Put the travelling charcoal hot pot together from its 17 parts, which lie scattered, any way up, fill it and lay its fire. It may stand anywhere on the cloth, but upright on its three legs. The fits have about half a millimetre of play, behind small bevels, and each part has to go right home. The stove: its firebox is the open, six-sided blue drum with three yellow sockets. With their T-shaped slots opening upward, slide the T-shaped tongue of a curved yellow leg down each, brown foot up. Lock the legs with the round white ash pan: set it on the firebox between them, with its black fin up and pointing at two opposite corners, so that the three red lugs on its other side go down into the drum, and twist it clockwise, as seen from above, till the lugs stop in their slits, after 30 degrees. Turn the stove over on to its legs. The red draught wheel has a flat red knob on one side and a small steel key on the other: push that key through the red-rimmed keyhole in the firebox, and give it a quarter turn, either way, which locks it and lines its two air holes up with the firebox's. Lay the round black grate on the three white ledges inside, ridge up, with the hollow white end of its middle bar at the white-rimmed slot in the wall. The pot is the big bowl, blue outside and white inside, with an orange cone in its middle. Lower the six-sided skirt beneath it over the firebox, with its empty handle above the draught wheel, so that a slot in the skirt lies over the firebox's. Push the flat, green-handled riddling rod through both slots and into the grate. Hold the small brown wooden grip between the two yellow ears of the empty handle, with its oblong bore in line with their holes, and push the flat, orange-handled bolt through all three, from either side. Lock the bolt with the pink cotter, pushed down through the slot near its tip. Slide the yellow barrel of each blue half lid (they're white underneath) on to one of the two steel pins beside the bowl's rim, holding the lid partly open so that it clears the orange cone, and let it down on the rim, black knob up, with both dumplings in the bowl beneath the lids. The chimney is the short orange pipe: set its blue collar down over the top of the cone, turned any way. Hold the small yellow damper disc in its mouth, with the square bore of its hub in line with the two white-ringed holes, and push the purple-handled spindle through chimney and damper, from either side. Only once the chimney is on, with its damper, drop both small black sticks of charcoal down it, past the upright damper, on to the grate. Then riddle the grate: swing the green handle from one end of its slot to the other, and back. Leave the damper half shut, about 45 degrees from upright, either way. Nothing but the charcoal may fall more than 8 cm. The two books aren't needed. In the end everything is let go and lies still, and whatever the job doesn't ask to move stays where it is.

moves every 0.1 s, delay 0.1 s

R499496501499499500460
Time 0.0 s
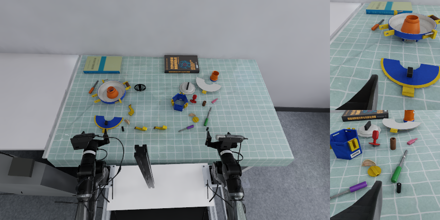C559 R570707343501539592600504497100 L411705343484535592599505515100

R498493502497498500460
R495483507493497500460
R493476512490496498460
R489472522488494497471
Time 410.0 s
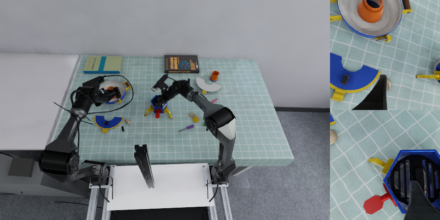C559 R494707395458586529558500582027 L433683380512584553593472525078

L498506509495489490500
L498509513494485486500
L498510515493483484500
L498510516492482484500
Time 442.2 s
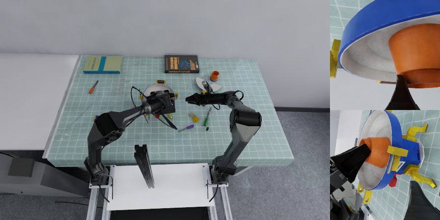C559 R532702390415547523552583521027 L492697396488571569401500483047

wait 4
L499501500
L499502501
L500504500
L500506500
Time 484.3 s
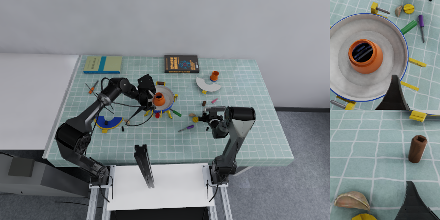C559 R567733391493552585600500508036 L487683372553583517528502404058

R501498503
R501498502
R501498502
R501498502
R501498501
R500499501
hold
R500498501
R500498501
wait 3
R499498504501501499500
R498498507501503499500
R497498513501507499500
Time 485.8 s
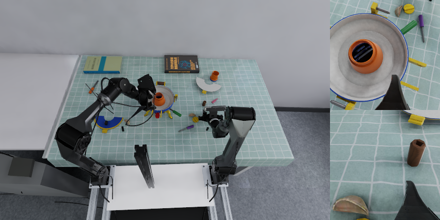C559 R567732392494551586600500508036 L487683372553583517528502404058

R497499518500511500500
R497502520499513501500
R497505520498514501500
R498508519497511501500
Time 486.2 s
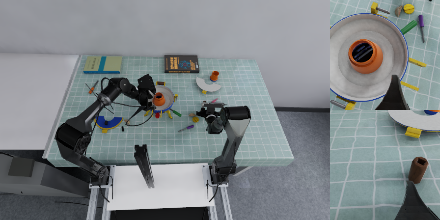C559 R566730399503548588600500497036 L487683372553583517528502404058

R499510516497508500500
R500509510497505500500
R500509507498502500500
R501509506
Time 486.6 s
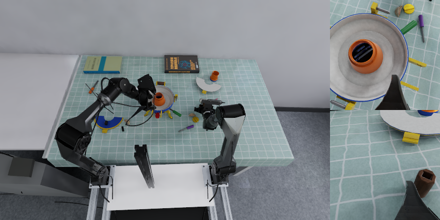C559 R566732404510549587599500488036 L487683372553583517528502404058

R501509506
R501507505
R501506506
R500507507
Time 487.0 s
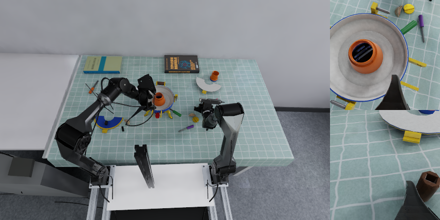C559 R566733406511549587599500488036 L487683372553583517528502404058

R500506505
R500506503
R500506501
R499505500
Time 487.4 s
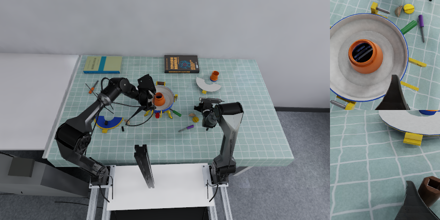C559 R566734408511548587599500488036 L487683372553583517528502404058

R499504500
R499504499
R499504499
R499504499
R499504499
R499504499
R499504499
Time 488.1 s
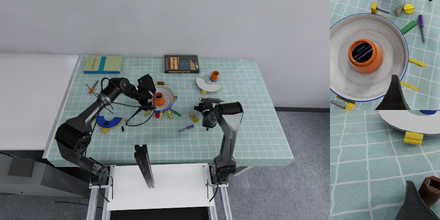C559 R566735408511549587599500488036 L487683372553583517528502404058

R500503500
R500501500
hold
hold
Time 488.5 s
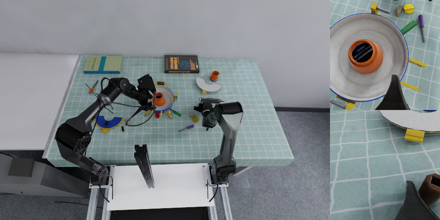C559 R566735408510550586599499488036 L487683372553583517528502404058

hold
R501500500500499500500
R501500500500496500500
R501501500501494499500
R500501499501491499500
R500501498502490498500
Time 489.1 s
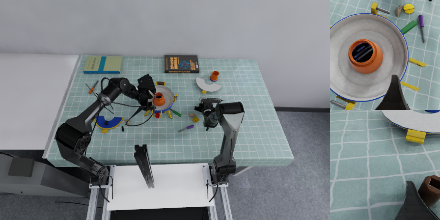C559 R567735408507550587600499493036 L487683372553583517528502404058

R500501498502490498500
R500500498502490499500
R499500498502493499500
R499500497501495500500
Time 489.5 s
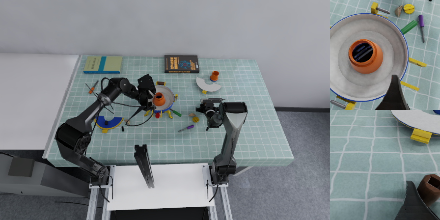C559 R567736409498549587600497504036 L487683372553583517528502404058

R499500497501497500500
R499500497
R499500498
R500500498
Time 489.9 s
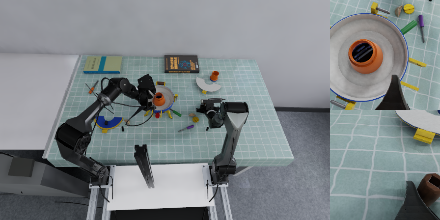C559 R567736408495548587600496507036 L487683372553583517528502404058

R500500498
R500499498
R500499498
R500499498
R500499498
R500499498
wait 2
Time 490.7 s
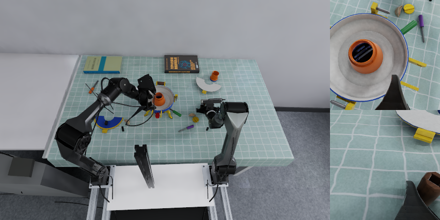C559 R567736408495548587600497507036 L487683372553583517528502404058

hold
hold
hold
R500500500500500500464
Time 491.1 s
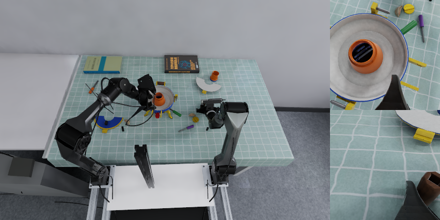C559 R567736408495548588600497507036 L487683372553583517528502404058

R500500500500500500464
R500500500500500500479
R500500500500500500481
R500500500500500500481
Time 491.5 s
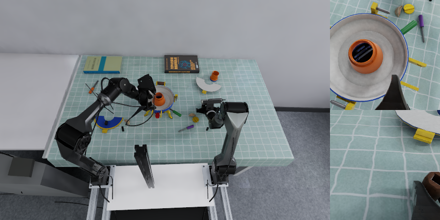C559 R567736408495548588600497507020 L487683372553583517528502404058

R500500500500500500481
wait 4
R500498499
R499495499
R499487497
R499481496
R499478494
R499478493
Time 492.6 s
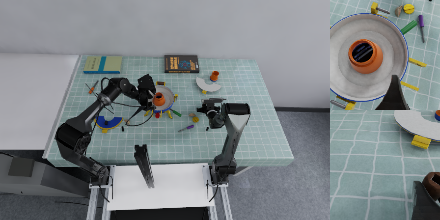C559 R567732407495547588600497507020 L487683372553583517528502404058

R499483494
R499488495
R499494497
R499498498
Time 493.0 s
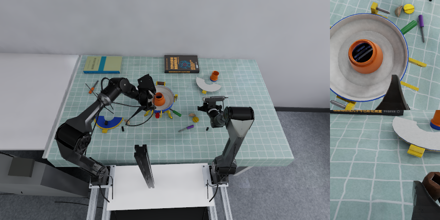C559 R567726406495547588600497507020 L487683372553583517528502404058

R498499499
R498499499
hold
hold
R497498495498500501490
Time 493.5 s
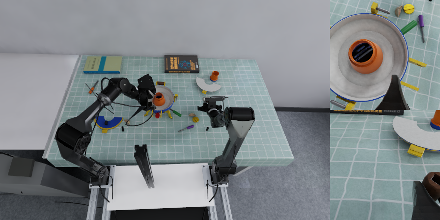C559 R567726405495547588600497507020 L487683372553583517528502404058

R495497492497501503490
R490495482495503508490
R487493474493506512490
R486494466491508515490
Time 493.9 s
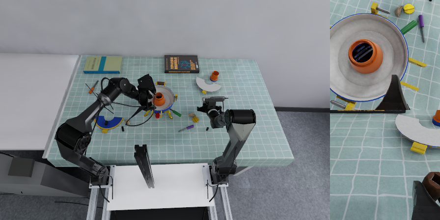C559 R565724402494550587600502506020 L487683372553583517528502404058

R486495461489509517490
R491498472492507513490
R491500472491507513490
R490501469490508515490
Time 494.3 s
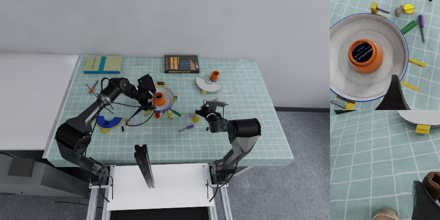C559 R560722391492556582598518497020 L487683372553583517528502404058

R486502469489509517490
R484505473488510519490
R483506480487510519490
R482507484487510518490
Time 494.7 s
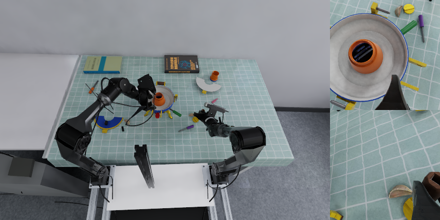C559 R555722382488563576592535485020 L487683372553583517528502404058

R480507485486510518490
R479505487487510518490
R478502488487511518490
R478501488487511517490
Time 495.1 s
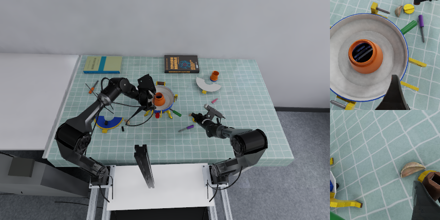C559 R549725376483572568581549469020 L487683372553583517528502404058

R478501486486511517490
R477502484486511516490
R477501483485511516490
R477500482485510516490
